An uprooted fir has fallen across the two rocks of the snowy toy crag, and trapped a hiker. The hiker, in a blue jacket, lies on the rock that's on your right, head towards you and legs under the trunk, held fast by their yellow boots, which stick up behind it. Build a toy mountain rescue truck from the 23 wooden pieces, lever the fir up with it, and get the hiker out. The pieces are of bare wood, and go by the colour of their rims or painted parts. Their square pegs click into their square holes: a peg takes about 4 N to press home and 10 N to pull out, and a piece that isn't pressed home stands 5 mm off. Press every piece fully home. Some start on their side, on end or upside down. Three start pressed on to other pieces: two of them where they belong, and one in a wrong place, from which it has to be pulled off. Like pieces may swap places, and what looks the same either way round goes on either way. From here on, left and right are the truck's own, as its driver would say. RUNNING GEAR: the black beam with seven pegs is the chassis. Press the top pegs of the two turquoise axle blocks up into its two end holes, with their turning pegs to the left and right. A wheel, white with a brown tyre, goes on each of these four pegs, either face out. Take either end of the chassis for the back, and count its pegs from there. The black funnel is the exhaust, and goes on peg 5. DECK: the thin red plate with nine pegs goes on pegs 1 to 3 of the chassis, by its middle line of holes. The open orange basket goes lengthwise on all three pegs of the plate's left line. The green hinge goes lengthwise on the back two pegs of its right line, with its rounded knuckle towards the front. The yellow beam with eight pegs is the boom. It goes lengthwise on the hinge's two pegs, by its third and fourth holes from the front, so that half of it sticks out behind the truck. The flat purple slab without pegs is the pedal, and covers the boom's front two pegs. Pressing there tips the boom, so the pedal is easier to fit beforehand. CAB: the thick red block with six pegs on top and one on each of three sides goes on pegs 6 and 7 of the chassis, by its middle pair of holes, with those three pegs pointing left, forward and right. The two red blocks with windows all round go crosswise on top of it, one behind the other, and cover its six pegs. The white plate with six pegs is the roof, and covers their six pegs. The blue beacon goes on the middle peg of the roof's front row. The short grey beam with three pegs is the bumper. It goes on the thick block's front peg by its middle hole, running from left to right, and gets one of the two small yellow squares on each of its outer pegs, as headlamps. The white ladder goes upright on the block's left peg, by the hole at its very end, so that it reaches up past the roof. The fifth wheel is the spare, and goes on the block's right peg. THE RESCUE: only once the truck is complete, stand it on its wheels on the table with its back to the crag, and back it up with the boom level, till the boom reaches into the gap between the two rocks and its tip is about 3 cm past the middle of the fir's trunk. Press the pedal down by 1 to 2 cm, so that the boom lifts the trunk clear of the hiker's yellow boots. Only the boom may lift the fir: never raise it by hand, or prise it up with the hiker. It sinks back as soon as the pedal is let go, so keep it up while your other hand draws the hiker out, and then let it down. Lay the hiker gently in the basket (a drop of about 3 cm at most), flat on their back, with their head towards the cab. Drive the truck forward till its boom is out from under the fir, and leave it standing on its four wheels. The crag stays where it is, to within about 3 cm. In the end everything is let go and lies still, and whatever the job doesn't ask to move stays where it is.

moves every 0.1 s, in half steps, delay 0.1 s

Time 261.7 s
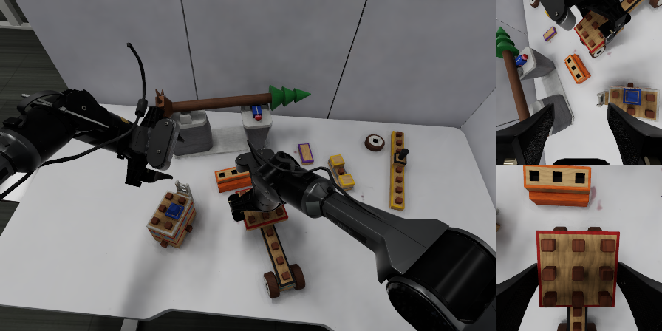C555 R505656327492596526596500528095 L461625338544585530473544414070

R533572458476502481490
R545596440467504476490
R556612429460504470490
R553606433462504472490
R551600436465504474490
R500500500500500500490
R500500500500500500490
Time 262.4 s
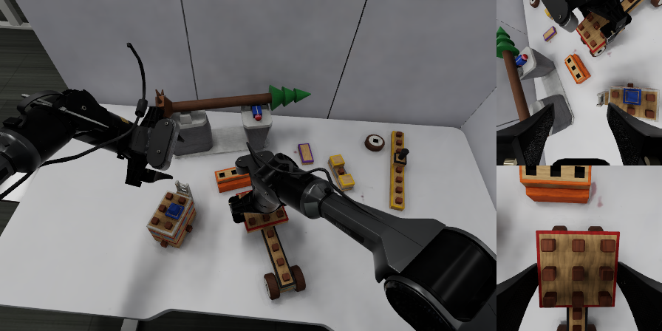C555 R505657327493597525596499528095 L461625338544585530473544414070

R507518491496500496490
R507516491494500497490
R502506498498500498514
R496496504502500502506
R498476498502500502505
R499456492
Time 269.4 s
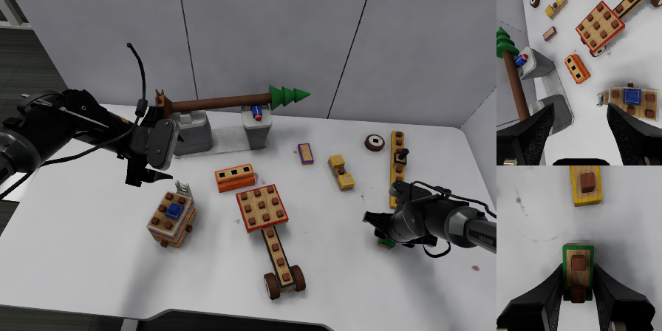C555 R579671316510597523591501459031 L461625338544585530473544414070

R500498502500500500470
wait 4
R495482507500498500490
R488464514502496500490
R466444534504488498490
R446428555508484497490
R423418565508478497490
R413416567508478499490
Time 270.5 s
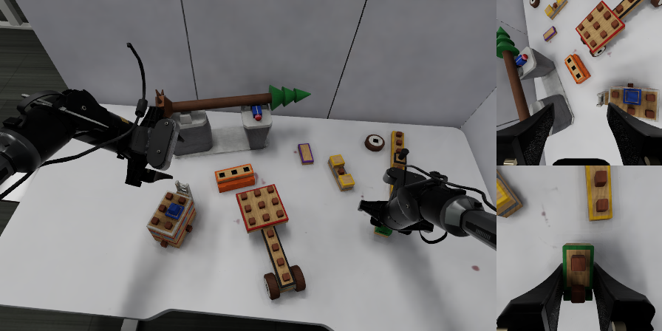C555 R573662324511596526594499465031 L461625338544585530473544414070

R413428551506478499490
R418442538504480500490
R421456530500482500490
R420464524500482500490
R418466520500480502490
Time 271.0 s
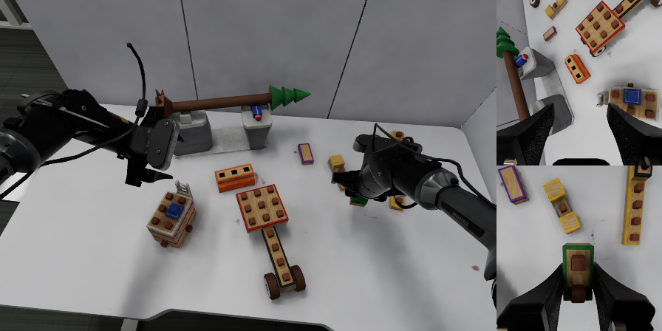C555 R557650334508595531598499478031 L461625338544585530473544414070

R415468516498480502490
R411472513498480502490
R408476509498478502490
R408478505498478500490
R407482499498478500490
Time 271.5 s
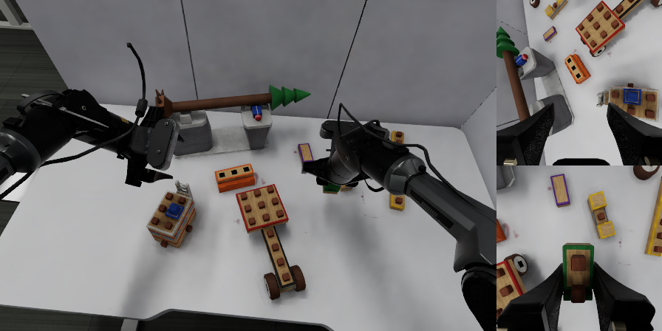C555 R542645338503595532600500490031 L461625338544585530473544414070

R407484495496478500490
R406486491496478502490
R406492485496478502490
R405496481496478500490
R405498477496476500490
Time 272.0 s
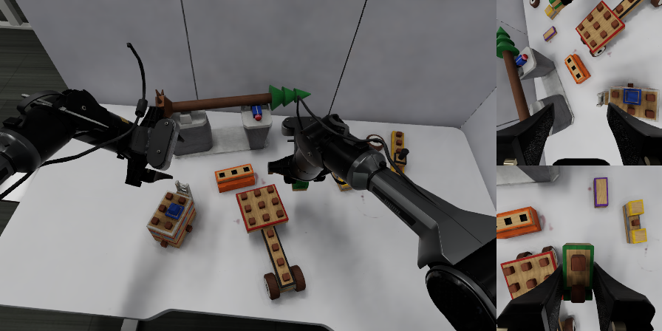C555 R522642337498595530600500506031 L461625338544585530473544414070

R408504473494476501490
R414508468494478501490
R424510469496480500490
R438506473496484500490
R449508478496486500490
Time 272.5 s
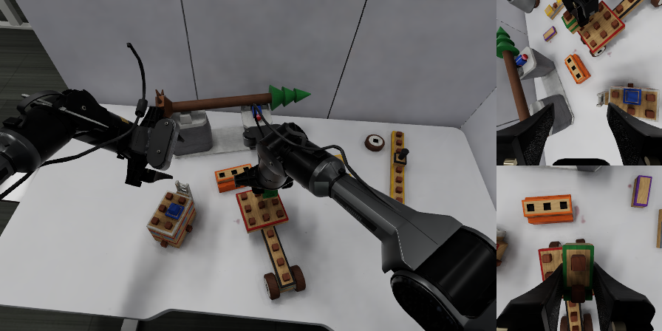C555 R507644333495596527598500519031 L461625338544585530473544414070

R459508481498488500490
R466510482498490500490
R470508485498492502490
R472506487498494502490
R473504489500494502490
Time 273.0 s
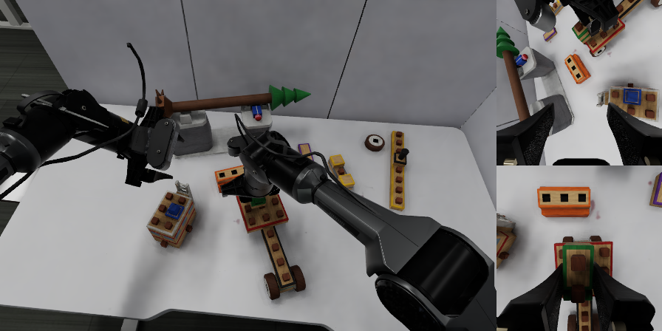C555 R501647330495597525597499524031 L461625338544585530473544414070

R473502491500492502490
R473502491500494502490
R475502493500494504490
R481498492500496504490
R485496494
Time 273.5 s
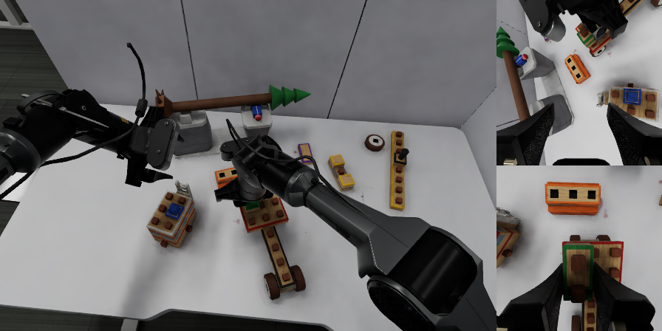C555 R498649328494597524596499527031 L461625338544585530473544414070

R487496495
R487496495
R487496495
R487496495
R490496497
R494498499
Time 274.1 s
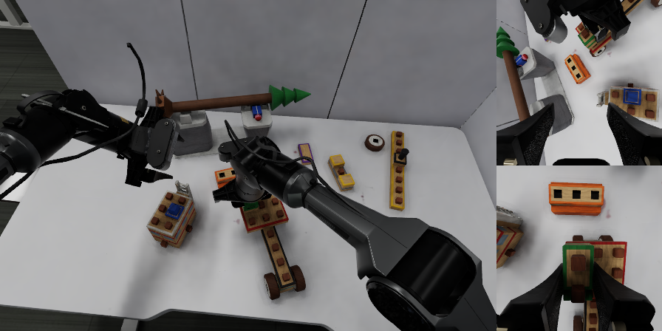C555 R497649328493597524596500527031 L461625338544585530473544414070

R498498500
R500496500
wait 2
R502502500
R504506502
R504508502
R504508500
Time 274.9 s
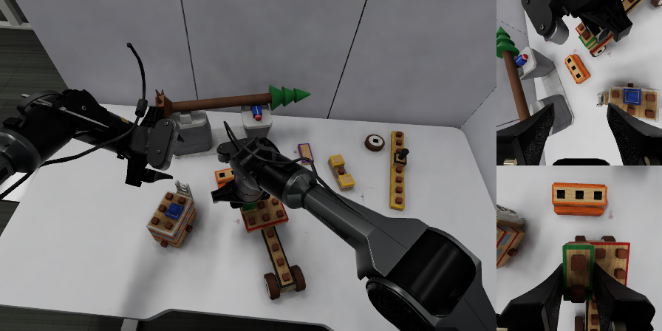C555 R497649328492597524596501528031 L461625338544585530473544414070

R504506500
R504504500
R502504500
R502504500
R504504500
R504506500
R502504500
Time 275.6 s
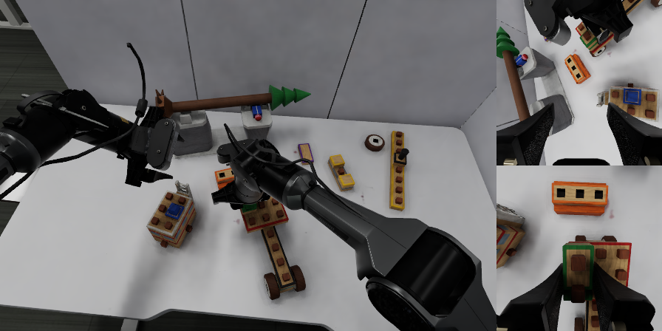C555 R497650328492597524596501528031 L461625338544585530473544414070

R502502502
R502502502
R502502502
R502504502
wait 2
R500504500
R500504500
R502506500
R500506500
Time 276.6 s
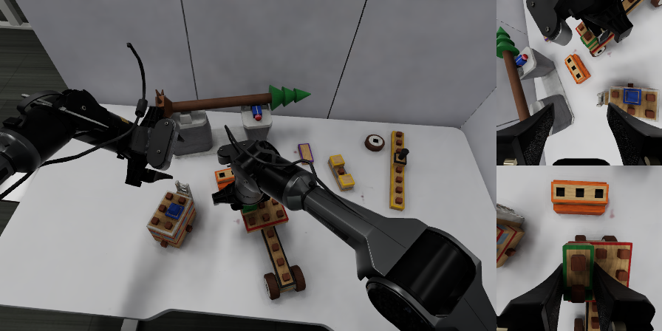C555 R497650328492597524596501529031 L461625338544585530473544414070

R500506500
R500504500
R500504500
R500504500
R500504500
R500504500
R500504500
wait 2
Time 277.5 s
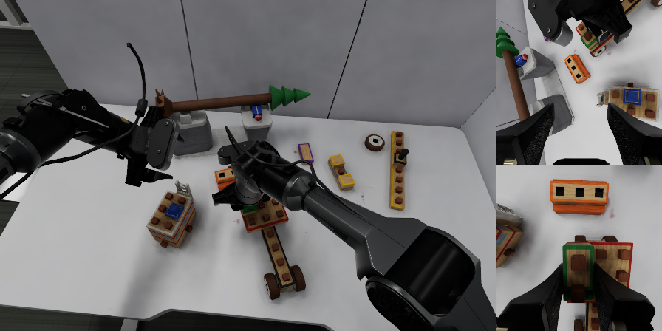C555 R497651328492597524596501528031 L461625338544585530473544414070

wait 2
R500506500
R500514500
R507530491495500495490
R516544482489500489490
R526566467480500482490
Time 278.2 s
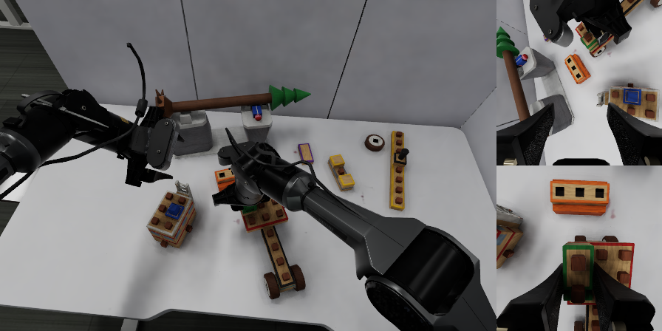C555 R497652328492597525596501528031 L461625338544585530473544414070

R535586456473500477490
R537586455473502477490
R533578460475502479490
R532572460478502481490
R532572460478500481490
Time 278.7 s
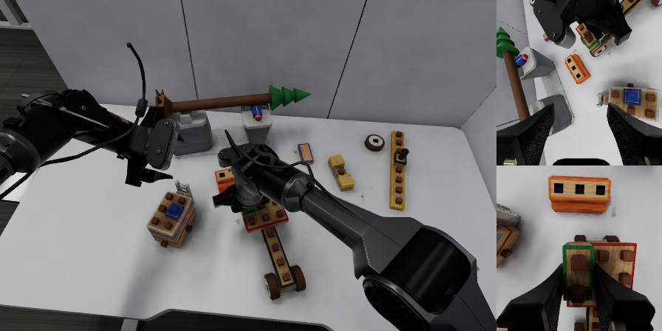C555 R497653328492597524596501528031 L461625338544585530473544414070

R532572462478500481490
R519544478486500488490
R505516493496500496490
R502506496500500498490
R496494502502498502490
hold
hold
hold
hold
R500498500500500500514
R500498500500500500506
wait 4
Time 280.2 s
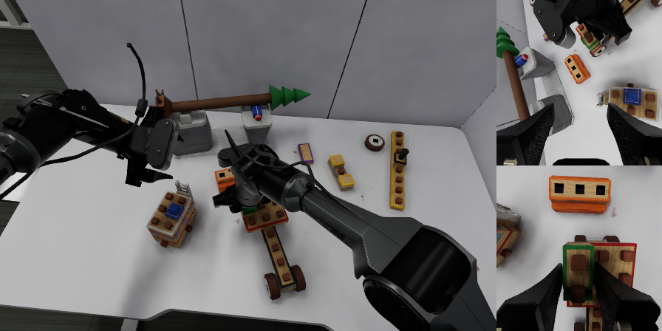C555 R497653328492597524596501529037 L461625338544585530473544414070

hold
R499478492
R500456486
R503428488499502506500 L509494509496496496500
R503406494498506514500 L518486520493494495500
R500412496498506516500 L522486519491492495500
R502414504495512525500 L529494527483486492500
R503416512490514533500 L538500534477482491500
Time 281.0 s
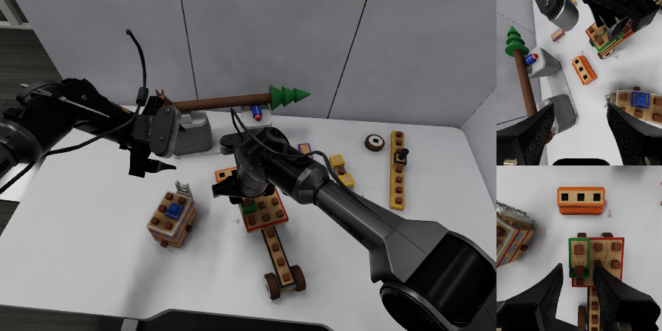C555 R497639327486596523596508525037 L464620342545584531480544412070

R507424511484516538500 L541524537471476491500
R509434507481516541500 L538546534467472494500
R512456503479518541500 L534570528465470496500
R514472498476518539500 L531584525466468498500
R510484497485512526500 L520564516476478501500
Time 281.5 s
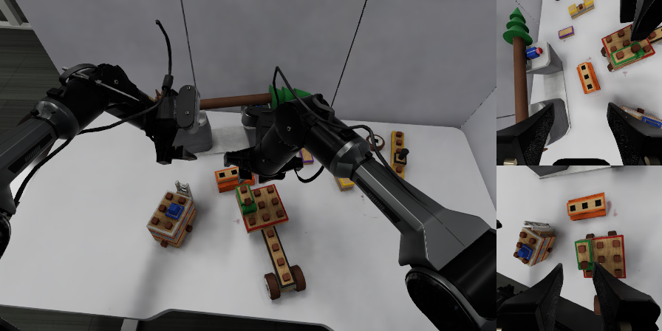C555 R499630329465593514594533511037 L471626349545586524499527404070

R510500497486512522500 L516566512478480503500
R512510497484514522500 L516574512480480502500
R512512499484514522500 L516576512480482502500
R512512503488514520500 L513584509480482504500
R510510503490514517500 L510586503480482504500
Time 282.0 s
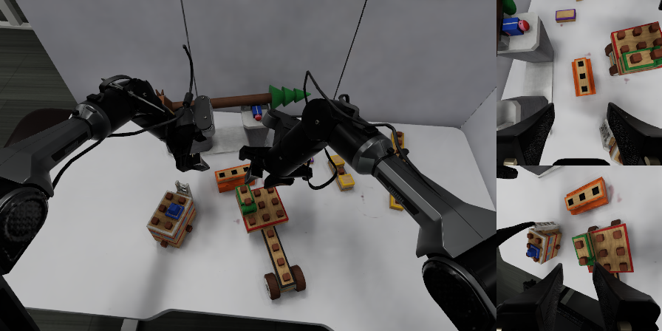C555 R503633329452588506587548495037 L474642352541590516515510402070

R510510501492514515500 L508582503482482504500
R508504501493510511500 L506568499485486506500
R504496502497506506500 L507562495489492505500
R500490502 L511554495492496503500
R500492500 L512550497
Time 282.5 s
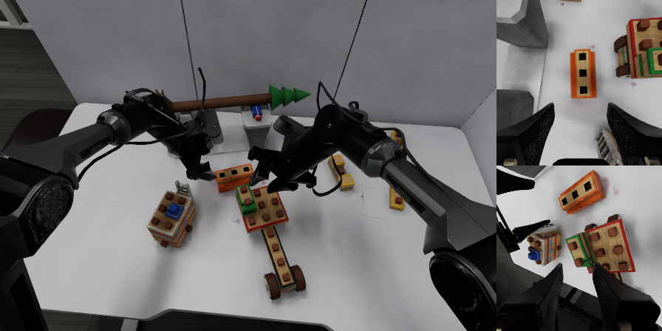C555 R504636329448585505584552487037 L475652353538591513524503403070

R500492500 L509546495
R498492500 L509540493494500503500
R500492502 L509536493494500503500
R500494502 L509532493
R500496500 L509530495
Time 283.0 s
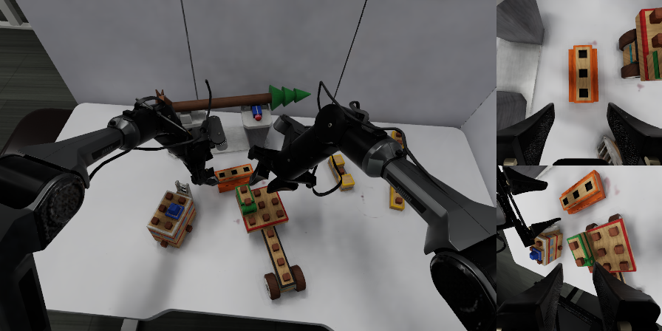C555 R504635329447585505584553487037 L477658353538592512525502403070

L509530495
L507526495
L505520493
L505516491
L503516492
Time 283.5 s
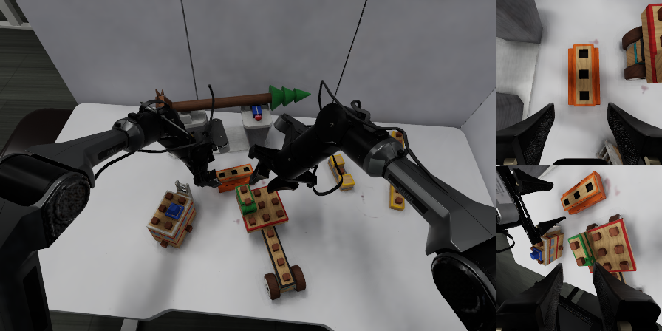C555 R504635329447585506584553487037 L477661354537592512525502403070

L505516491
L503516492
L503514492
L501510494
L500504498
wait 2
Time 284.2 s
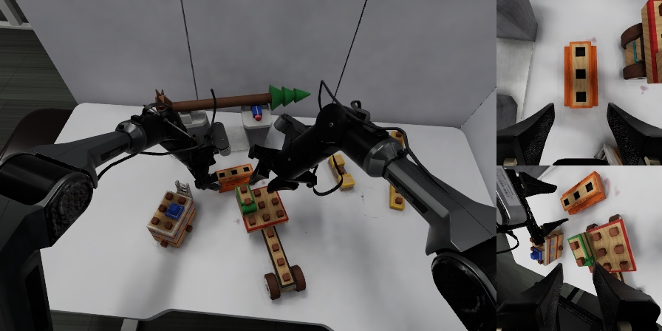C555 R504635329447585506584553487037 L478663353537592510525501403070

hold
L506512501498498500495
L510522503498498500495
L513526505
L513520507
L511512509
L511510509
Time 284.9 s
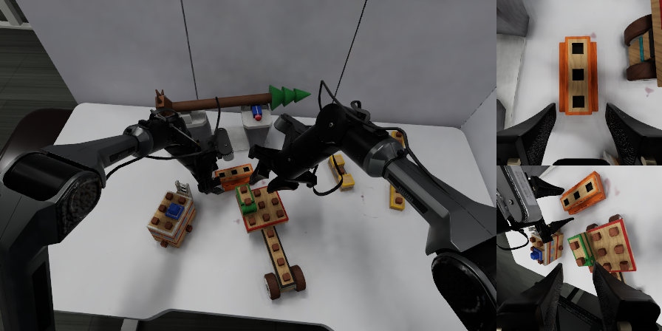C555 R504635329447585506584553487037 L479668352536593509525499403066

L511508509
L509506509
L509504511
L509504511
L507500511
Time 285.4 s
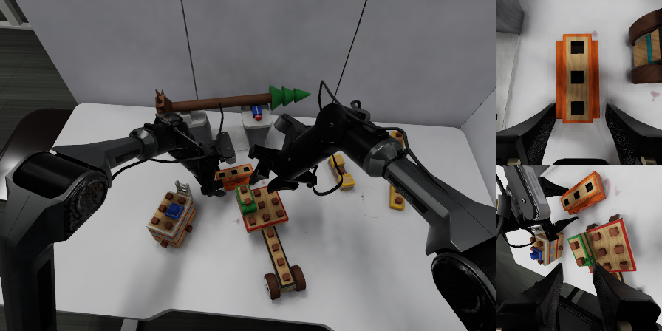C555 R504635329447585506584553487037 L480671352536593509526499403066

L507496509
L505494509
L505492509
L505492509
L505492507
L503494506504500500460
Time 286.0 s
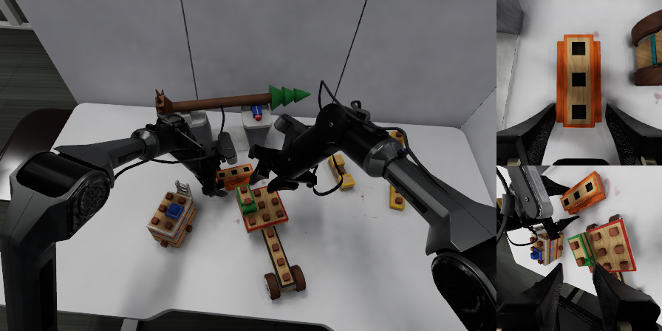C555 R504635329447585506584553487037 L481671353536593509526499403066

L502496504502500500460
L500496502502500500460
L500496502502500500460
L500498502502500500460
hold
